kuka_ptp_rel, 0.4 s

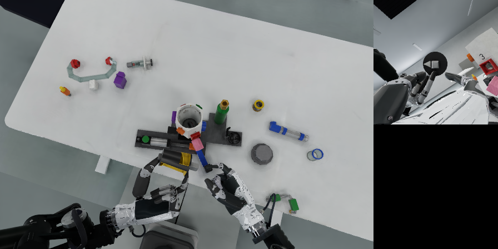R joints 23 -30 10 84 -10 12 31, 303 -37 151, 8 87 48, 81 23 -54, 29, tips 0 102 196, -1 163 205, -11 117 143, -31 122 144, -48 129 144. L joints 5 22 -30 -104 -70 -16 16, 286 45 168, 98 -5 19, 1 -95 -32, 64, tips 26 87 198, 27 177 208, 31 119 145, 50 121 142, 66 128 140. Camera 241 -21 760, 25 12 -96, 36 -93 -2

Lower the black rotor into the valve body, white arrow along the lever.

R: PTP_REL {A1 -0.67, A2 0.12, A3 1.02, A4 -0.06, A5 -0.55, A6 0.15, A7 -0.61}
R: GRIP(35.6)
L: PTP_REL {A1 0.13, A2 -0.14, A3 0.15, A4 -0.10, A5 0.14, A6 0.04, A7 -0.05}
L: GRIP(17.9)
